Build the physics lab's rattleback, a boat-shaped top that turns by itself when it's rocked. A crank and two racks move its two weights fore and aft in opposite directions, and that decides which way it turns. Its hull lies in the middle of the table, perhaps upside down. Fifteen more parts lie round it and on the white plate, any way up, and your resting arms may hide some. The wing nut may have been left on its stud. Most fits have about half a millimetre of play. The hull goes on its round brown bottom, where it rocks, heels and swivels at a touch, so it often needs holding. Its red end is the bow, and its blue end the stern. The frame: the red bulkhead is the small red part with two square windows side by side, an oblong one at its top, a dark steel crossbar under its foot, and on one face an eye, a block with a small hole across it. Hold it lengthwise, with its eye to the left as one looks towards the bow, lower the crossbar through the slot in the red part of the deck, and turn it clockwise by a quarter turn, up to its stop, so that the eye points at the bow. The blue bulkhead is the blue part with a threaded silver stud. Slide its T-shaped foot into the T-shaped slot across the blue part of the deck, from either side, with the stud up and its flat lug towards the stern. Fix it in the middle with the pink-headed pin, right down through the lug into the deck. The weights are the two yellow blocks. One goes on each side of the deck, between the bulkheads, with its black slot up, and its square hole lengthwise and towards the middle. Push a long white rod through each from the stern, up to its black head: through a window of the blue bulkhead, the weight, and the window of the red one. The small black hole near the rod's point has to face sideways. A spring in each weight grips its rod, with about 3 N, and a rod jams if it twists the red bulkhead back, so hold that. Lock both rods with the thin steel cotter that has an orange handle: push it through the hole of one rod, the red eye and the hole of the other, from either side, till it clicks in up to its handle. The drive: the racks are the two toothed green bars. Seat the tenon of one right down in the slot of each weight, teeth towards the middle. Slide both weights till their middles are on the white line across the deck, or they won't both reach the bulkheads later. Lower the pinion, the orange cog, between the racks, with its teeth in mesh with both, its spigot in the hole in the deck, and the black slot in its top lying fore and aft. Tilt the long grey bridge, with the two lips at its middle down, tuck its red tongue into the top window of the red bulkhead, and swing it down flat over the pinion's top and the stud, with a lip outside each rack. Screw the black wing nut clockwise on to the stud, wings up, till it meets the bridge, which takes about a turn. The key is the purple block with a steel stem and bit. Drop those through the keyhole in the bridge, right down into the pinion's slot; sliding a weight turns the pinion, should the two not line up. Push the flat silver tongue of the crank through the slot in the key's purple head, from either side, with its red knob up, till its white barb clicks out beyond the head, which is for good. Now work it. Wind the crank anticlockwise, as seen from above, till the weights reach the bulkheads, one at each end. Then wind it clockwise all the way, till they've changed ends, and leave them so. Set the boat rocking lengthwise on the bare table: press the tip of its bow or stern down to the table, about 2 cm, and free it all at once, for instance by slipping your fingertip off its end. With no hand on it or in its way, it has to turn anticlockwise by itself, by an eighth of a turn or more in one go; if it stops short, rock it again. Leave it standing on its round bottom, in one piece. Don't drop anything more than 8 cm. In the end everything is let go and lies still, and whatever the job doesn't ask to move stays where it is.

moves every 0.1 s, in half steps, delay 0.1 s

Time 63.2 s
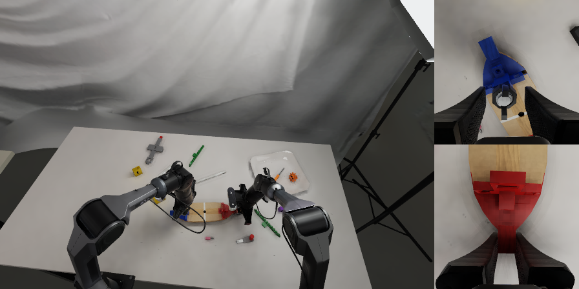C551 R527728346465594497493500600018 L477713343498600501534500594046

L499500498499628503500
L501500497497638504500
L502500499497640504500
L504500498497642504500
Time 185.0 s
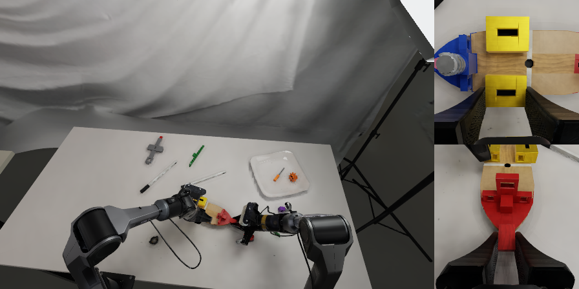C551 R524726334428565526534500594018 L485721340508596525594500467044

hold
hold
L499500498498500501516
L499500498498500501516
L499500498498500501511
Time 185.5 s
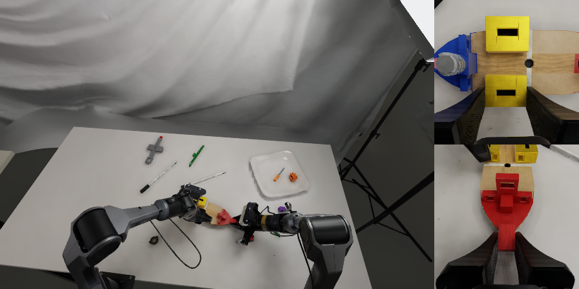C551 R524726334428565526534500594018 L485721340509597525594500466052

hold
hold
hold
L500482496
L501464493
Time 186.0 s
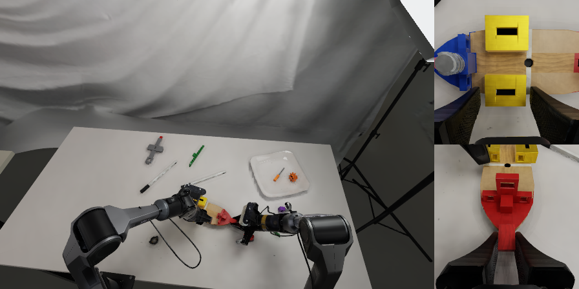C551 R524726334428565526534500594018 L485721339509597524594500466058

L499444494
L497426499502502499500
L494418523502516499500
L492416546500528500500
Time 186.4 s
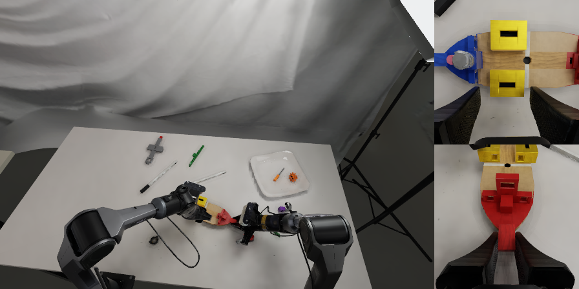C551 R524726334428565526534500594018 L485714339507597523594501466058

L485430565499538503500
L483444571497542504500
L481468570498544505500
L480486568496544506500
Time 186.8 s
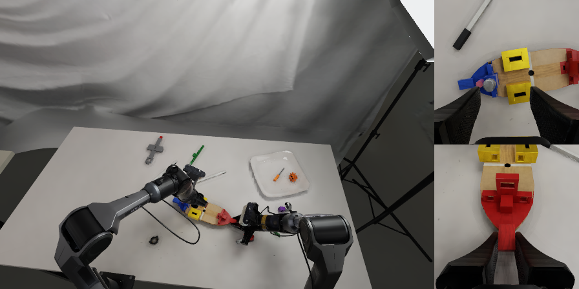C551 R524726334428565526534500594018 L482703350511597521586501449058

L476500565496544506500
L476506565496544506500
L471514563495544507500
L469522560495544507500
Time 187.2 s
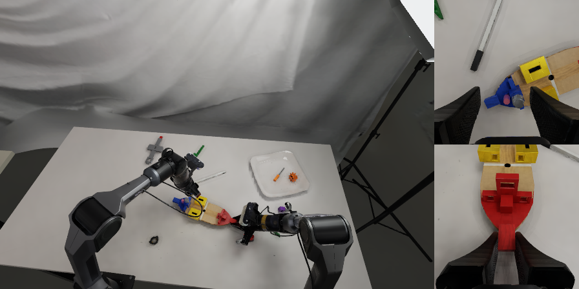C551 R524726334428565526534500594018 L478704361512598515571502430058

L467532554495542507500
L469536546494538505500
L474532537494530505500
L483530524495522504500
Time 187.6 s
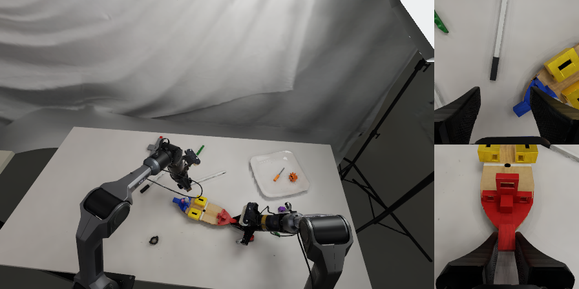C551 R524726334428565526534500594018 L473709370511599509554502416058

L490526516496516502500
L495522512498512501500
L496518511500508500500
L498516510502506499500
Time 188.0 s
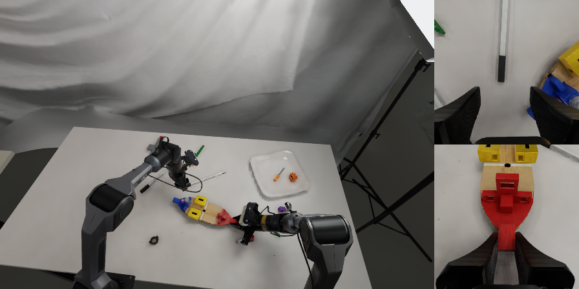C551 R524726334428565526534500594018 L470714373510599505546500411058

L500514509502506499500
L501514511
L499516512502504499500
L501512511
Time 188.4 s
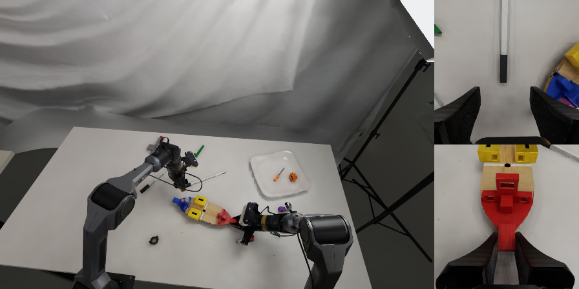C551 R524726334428565526534500594018 L469717373510599505543500410058

L502508508
L504502507
L504498507
L504498507
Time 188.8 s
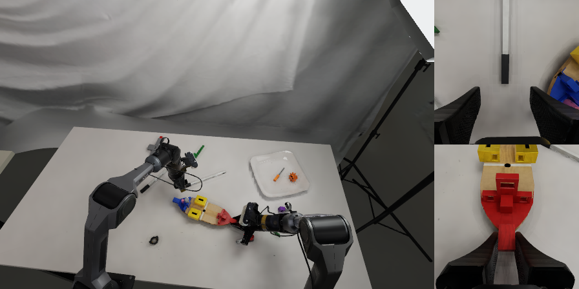C551 R524726334428565526534500594018 L469718374510599504543500410058

L503498505
L504498505
L504498503
hold
hold
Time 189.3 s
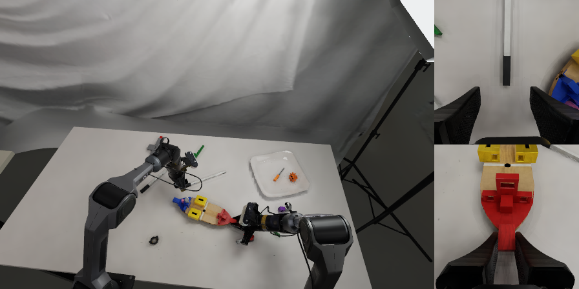C551 R524726334428565526534500594018 L469718375510599505543500410058

hold
L507516501500504500479
L512530501499504498479
L512536501499506498488
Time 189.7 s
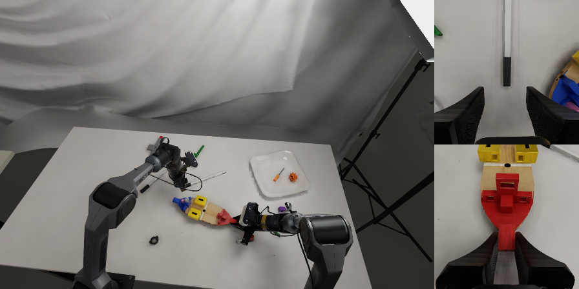C551 R524726334428565526534500594018 L470719375511599505542500409044

L509536500
L505532496
L504530494
L503522492
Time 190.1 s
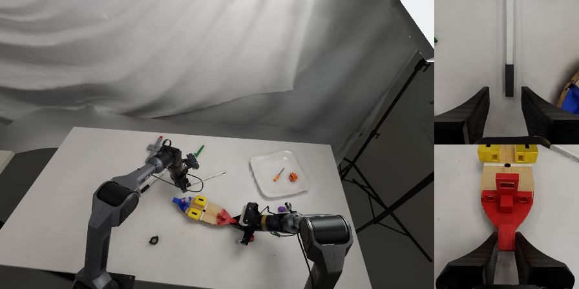C551 R524726334428565526534500594018 L471724376512599506541501409037

L503522492
L503522492
L503524492
L504526489
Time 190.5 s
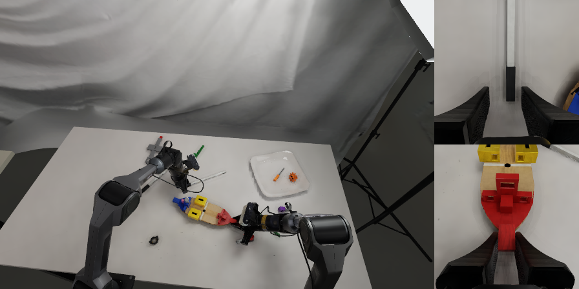C551 R524726334428565526534500594018 L471726377512599506541501409037

L504520489
L502516490
L502510490
L502508490
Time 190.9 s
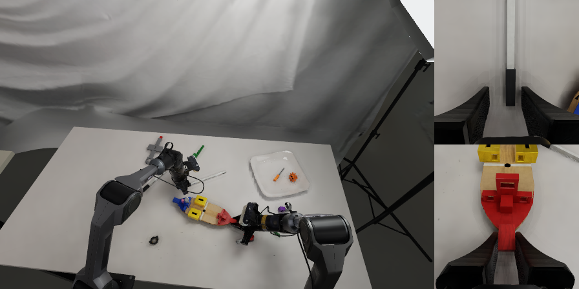C551 R524726334428565526534500594018 L471728377512599506541501409037

L501508488
L501508488
L500508491
L500504496
hold
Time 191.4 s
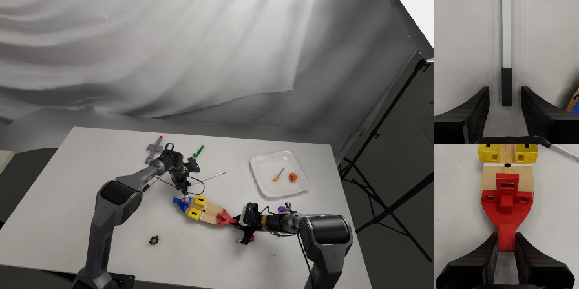C551 R524726334428565526534500594018 L471729375512599505541500409037

hold
L500500500498500501463
L500500500498500501463
L500500500500500500478
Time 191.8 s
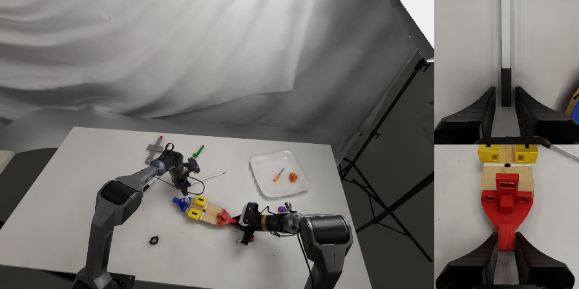C551 R524726334428565526534500594018 L471729375511599505540500409017

L500498500500500500491
L500498500500500500491
L500498500500500500491
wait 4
L498476501
L495454503501498502491
L469448509499510503491
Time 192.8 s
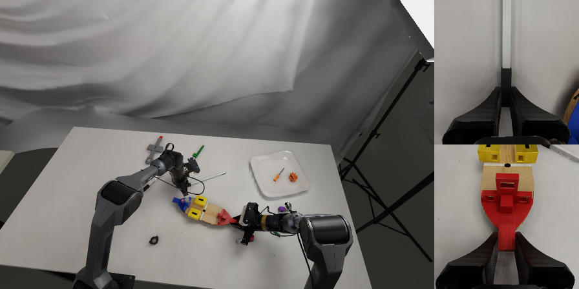C551 R524726334428565526534500594018 L471729375511599504540499409010

L443446515502524504491
L419458517502536504491
L406468517502540504491
L427478511501530502491
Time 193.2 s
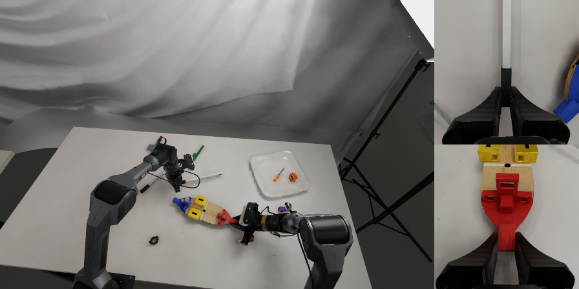C551 R524726334428565526534500594018 L464723376510599501528498404010

L429482506501532502491
L421484503501536502491
L437486498500530500491
L428488495500532500491
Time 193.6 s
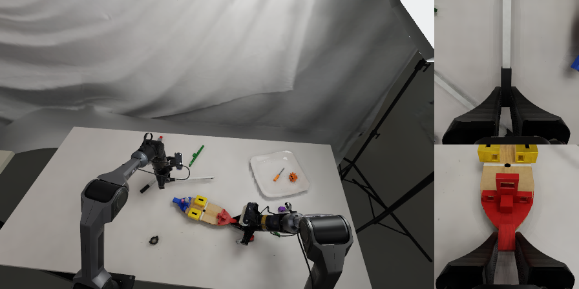C551 R524726334428565526534500594018 L452721378510599500509499400010

L424488490498534501491
L439488490497530499491
L441488489497528499491
L445488487499526498491
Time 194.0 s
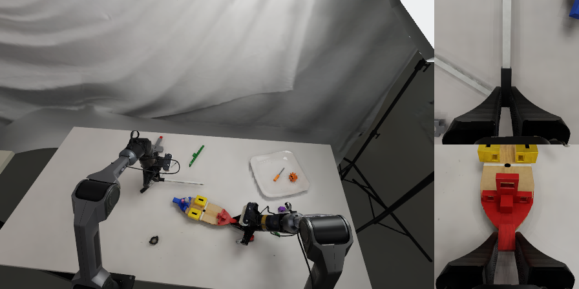C551 R524726334428565526534500594018 L442720378510599498492499400010

L446488486499526498491
L455490486499520498491
L462492485499516498491
L471494485499514498491
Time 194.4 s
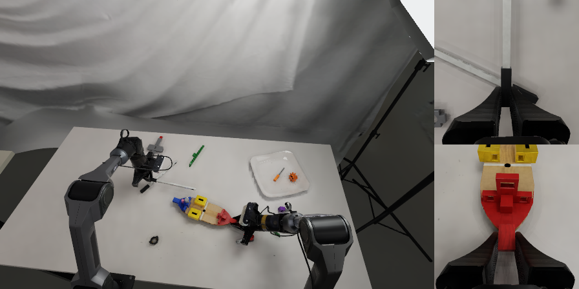C551 R524726334428565526534500594018 L434719377511599497479499402010

L475494486499514498491
L476494487499512498491
L478494486499512498491
L478494486497510499491
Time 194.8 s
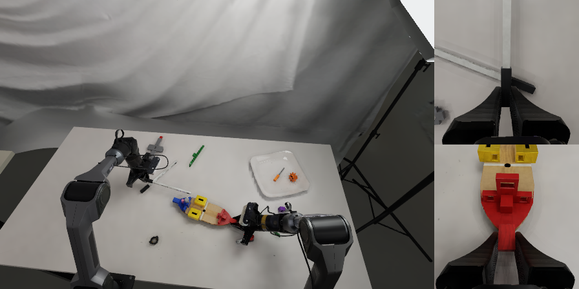C551 R524726334428565526534500594018 L431719377512599496472500404010

L478494486497510499491
L482494486497506499491
L488494490
L493494490
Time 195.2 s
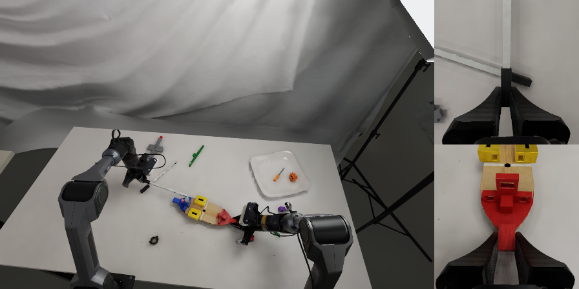C551 R524726334428565526534500594018 L428719376512599495467499406010

L496494491
L496494491
L496494491
L496494493
L497496495
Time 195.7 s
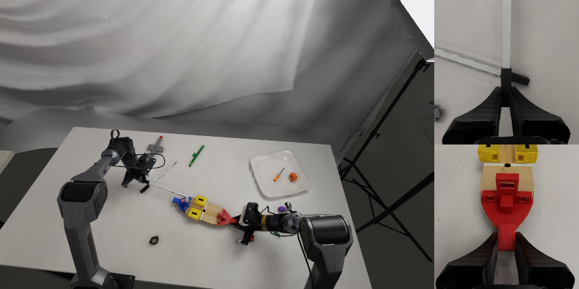C551 R524726334428565526534500594018 L428718375512599495467499406010

hold
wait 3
L500506500
L501512502
L501514502
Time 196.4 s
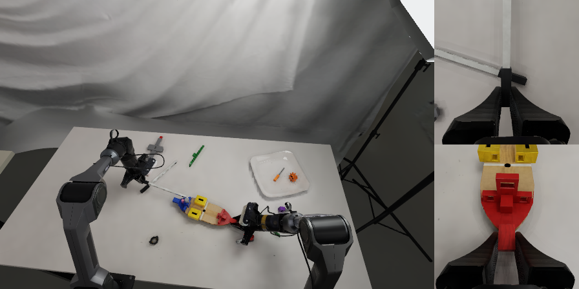C551 R524726334428565526534500594018 L428718374512599494467498406010

L502518504
L501522506504498498491
L501522506
L507518505
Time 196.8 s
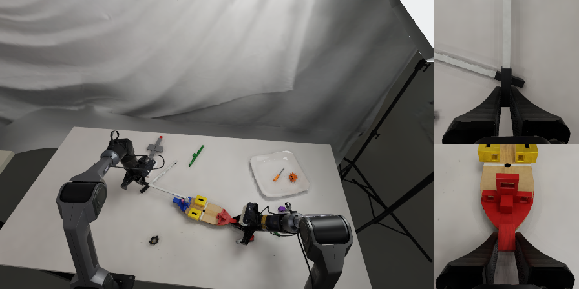C551 R524726334428565526534500594018 L428719373513599493467498406010

L512512505
L513510505
L515508504
L521508501
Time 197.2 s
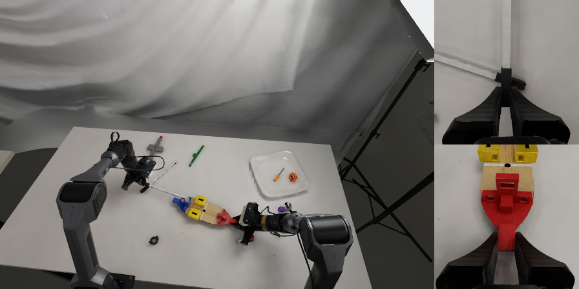C551 R524726334428565526534500594018 L428721373513599494467499406010

L519506502
L520504504
L521502503
L521502503
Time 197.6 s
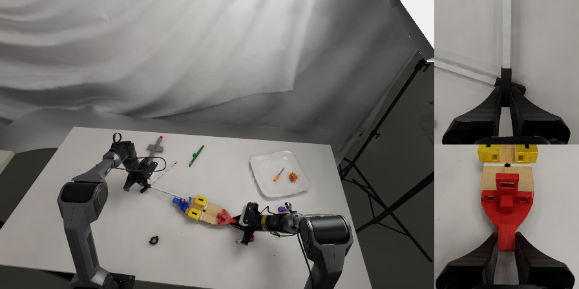C551 R524726334428565526534500594018 L430721373513599494467498406010

L525502501
L530502498
L530504498
L500500500
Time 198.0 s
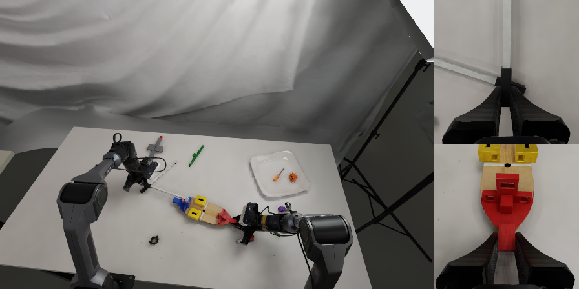C551 R524726334428565526534500594018 L430721373512599495467499406010

L500500500500500500491
hold
hold
hold
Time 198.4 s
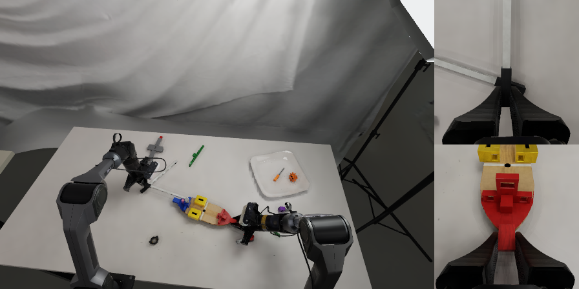C551 R524726334428565526534500594018 L430721373512599495468499405010

L504496500
L504492498
L500496496
L498502492
L503508496
L508512503
L508508507
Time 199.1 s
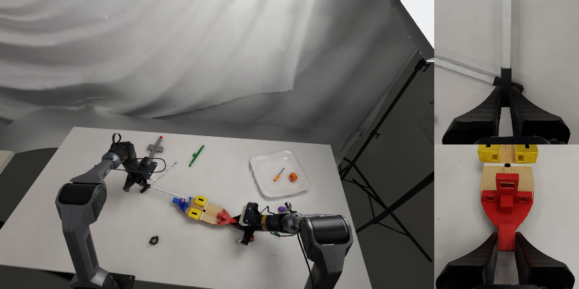C551 R524726334428565526534500594018 L429720372512599495469499405010

L510502511
L507498505
L504494500
L504500500
L507506501
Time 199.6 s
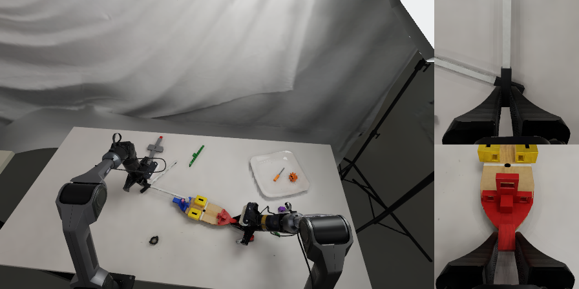C551 R524726334428565526534500594018 L430720372512599495468499405010

L507504501
L507504501
L507504501
L507504501
L507504501
L507504501
L507504501
L505504502
L504504500
L504504500
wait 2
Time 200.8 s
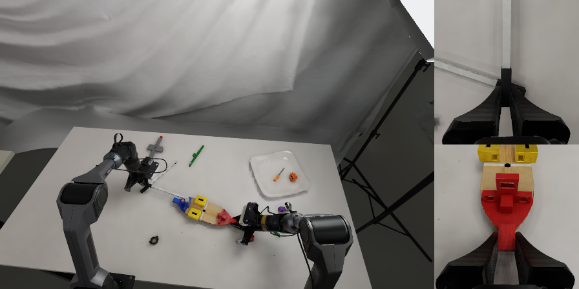C551 R524726334428565526534500594018 L431721373512599496468500405010

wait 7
L504498498
L509498496
L509498496
L515498495
L521498492
L518498491
L513498491
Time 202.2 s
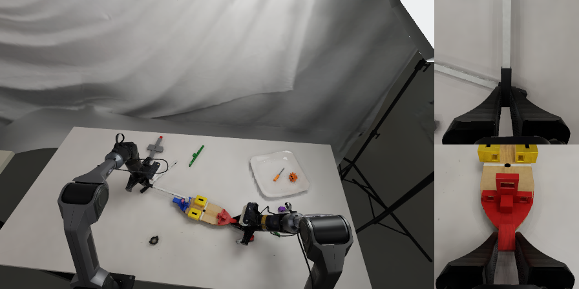C551 R524726334428565526534500594018 L432721372512599496467500406010

L505498493
L502498495
L502498495
L501498497
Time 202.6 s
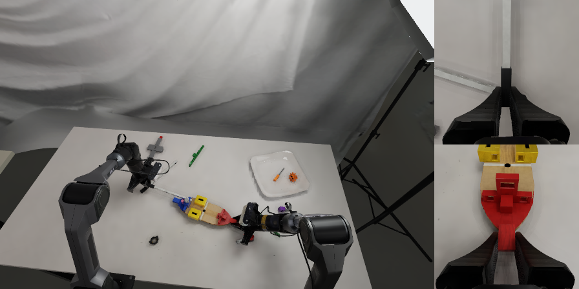C551 R524726334428565526534500594018 L433721372512599495468499405010

L501496497
hold
L517498494
L535500490
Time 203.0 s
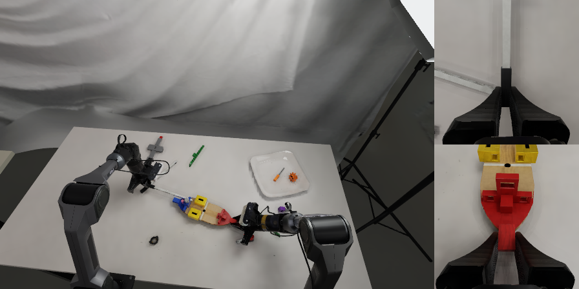C551 R524726334428565526534500594018 L434721371512599495468499405010

L548500485
L552500483
L552500483
L552502483
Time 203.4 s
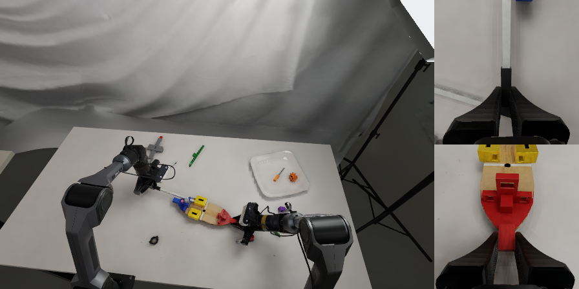C551 R524726334428565526534500594018 L441721369512599495467500405010

L554502483
L556502483
L543502488
L539500490499500498491
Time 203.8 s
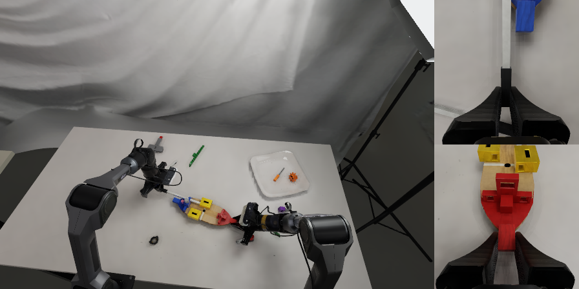C551 R524726334428565526534500594018 L449721367511599495467499406010

L538500490
L539500490
L531500491
L530500492
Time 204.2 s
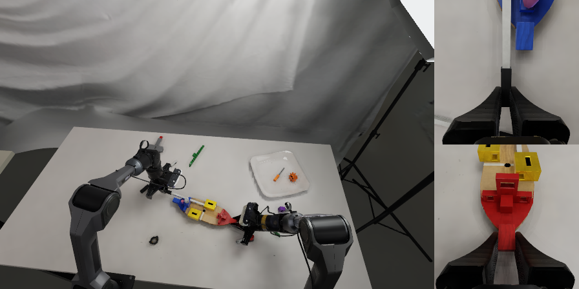C551 R524726334428565526534500594018 L453721365511599495466499406010

L526500494
L526500494
L526500494
L526500494
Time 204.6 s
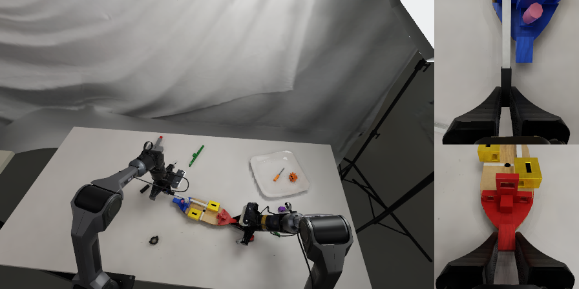C551 R524726334428565526534500594018 L456721364511599495466499406010

L524502495
L519500497
L513500498
L509500500
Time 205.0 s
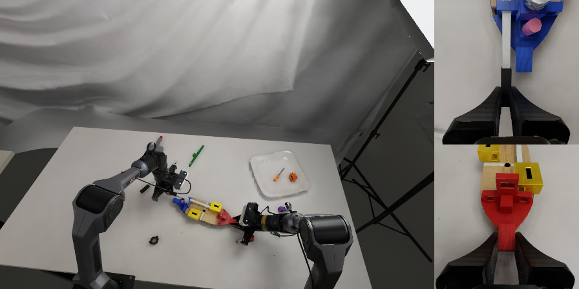C551 R524726334428565526534500594018 L459721363511599495466499406010

L509500500
L509500500
L507500501
L507500501
L505500502
L505500502
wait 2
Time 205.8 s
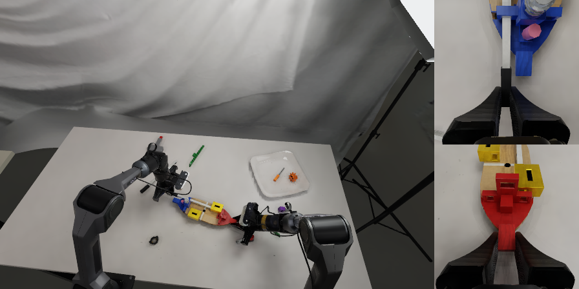C551 R524726334428565526534500594018 L460721363511599495466499406010

hold
L497500504
L497500504
L497500504
L497500504
L497500504
hold
L504500500501500497491
L511500499
L513500498
L515500495
L521500492
L521500492
L527500491
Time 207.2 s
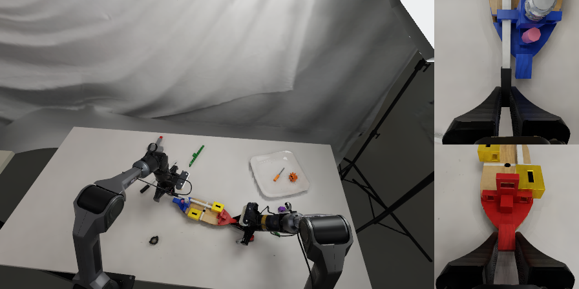C551 R524726334428565526534500594018 L460721363512599494467499406010

L530500489
L530500489
L532500489
L533500490
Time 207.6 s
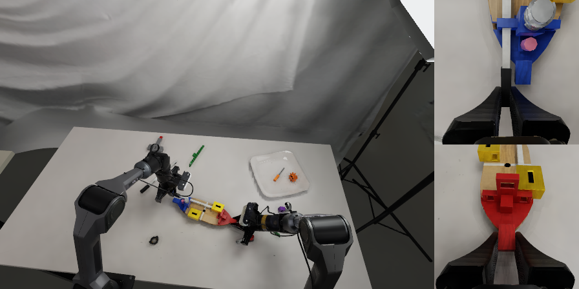C551 R524726334428565526534500594018 L462721362511599494467498406010

L531500491
L531500491
L531500491501500497491
L531500491
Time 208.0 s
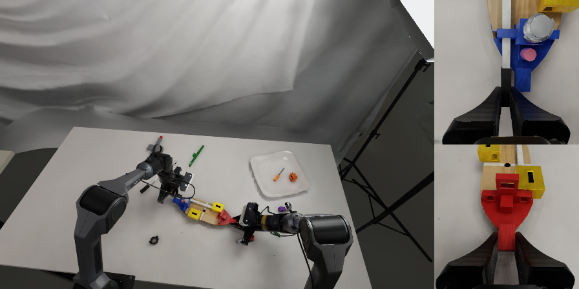C551 R524726334428565526534500594018 L464722361511599495467499406010

L531500491
L531500491
L531500491
L528500493
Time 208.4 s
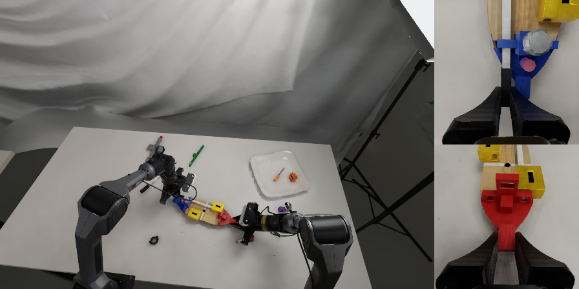C551 R524726334428565526534500594018 L467722360511599495467499405010

L520500495
L518500496
L516500497
L514500497
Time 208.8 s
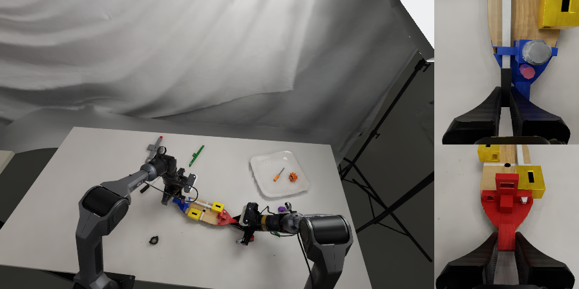C551 R524726334428565526534500594018 L468722360512599495468499405010

L511500499
L506500499
L504500500
hold
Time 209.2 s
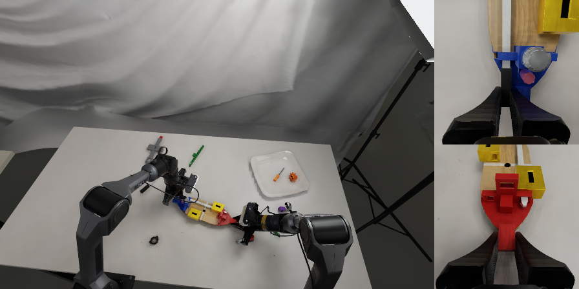C551 R524726334428565526534500594018 L469722359512599495467499406010

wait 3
L500500500500500500514
L500500500500500500514
L500500500500500500511
L487502504
